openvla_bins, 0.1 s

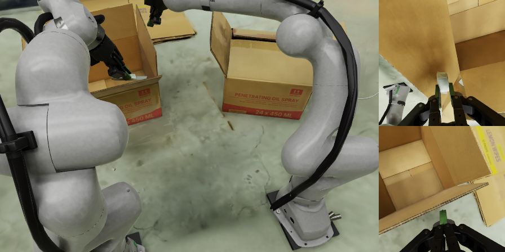R -149 -395 1233, -40 41 82, -6 -90 43, 0. L -208 -172 1060, 42 47 77, -17 -80 58, 20. Camera 1091, 0 -58 -81

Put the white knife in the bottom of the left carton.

128 128 128 128 128 128 0 126 122 133 128 128 128 0
